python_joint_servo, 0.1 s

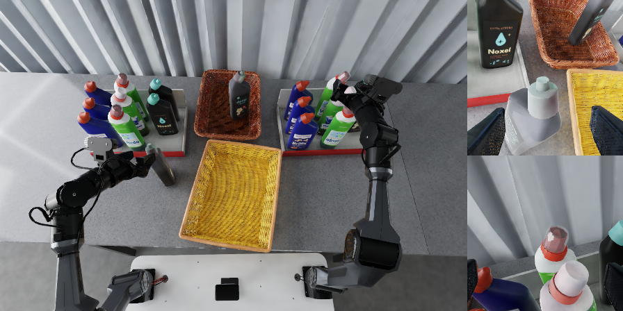R joints -12 96 -97 16 28 -3, 508 -374 313, 94 -4 -33, -14 -95 -27, 99. L joints 10 69 -70 -37 58 26, 318 240 265, 71 -38 -59, -26 -93 27, 68. Camera -4 -8 926, 44 -1 -90, -2 -100 1
right.servo_j([-0.206, 1.676, -1.685, 0.279, 0.495, -0.045])
right.gripper.move(0.099)
left.servo_j([0.180, 1.197, -1.219, -0.654, 1.004, 0.458])
left.gripper.move(0.068)

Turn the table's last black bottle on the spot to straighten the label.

right.servo_j([-0.101, 1.666, -1.627, 0.393, 0.422, -0.312])
right.gripper.move(0.100)
left.servo_j([0.008, 1.170, -1.237, -0.414, 0.906, 0.111])
left.gripper.move(0.069)
